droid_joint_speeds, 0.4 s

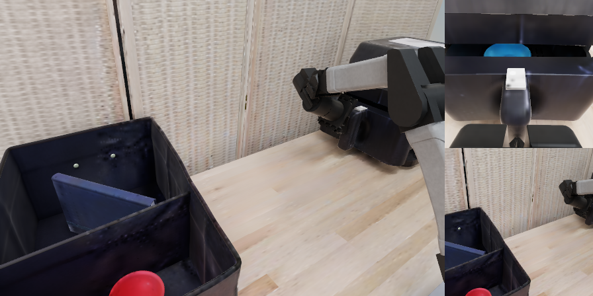R joints -16 131 109 -42 61 61, 451 -264 100, -4 -90 -44, -100 4 0, 0. Camera -9 461 491, 72 -48 -50, -54 -84 2

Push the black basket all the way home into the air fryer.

[-0.15, 0.05, 0.05, 0.22, -0.04, -0.26, 1.00]
